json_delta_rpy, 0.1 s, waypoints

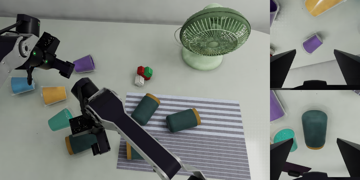R 323 152 102, -5 36 -93, -90 -42 -11, 88. L 540 291 152, 43 -11 -89, 35 94 5, 87. Camera 146 -9 744, 47 5 -88, 9 -100 0

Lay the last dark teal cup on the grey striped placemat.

{"right": {"position": {"x": -0.3, "y": 0.1, "z": -1.1}, "rotation": {"roll": 0.2, "pitch": 0.0, "yaw": -0.2}}, "left": {"position": {"x": 0.0, "y": 0.0, "z": 0.3}, "rotation": {"roll": 0.0, "pitch": -0.3, "yaw": -0.2}, "grip": 1.00}}
